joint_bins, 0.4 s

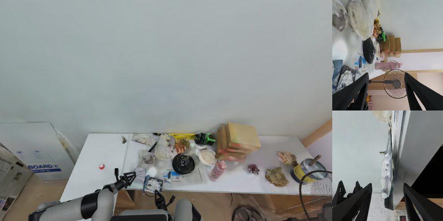R joints 37 54 -44 -118 97 -29 -40, 241 -39 14, 91 41 1, 1 -1 -100, 50. L joints -18 85 -68 -123 118 1 -45, 320 113 160, 59 -81 -4, -3 -7 100, 56. Camera -54 -70 1204, 69 -4 -72, -3 -100 3

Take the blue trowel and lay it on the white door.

124 123 128 131 127 130 131 141 128 128 128 128 128 128 128 163
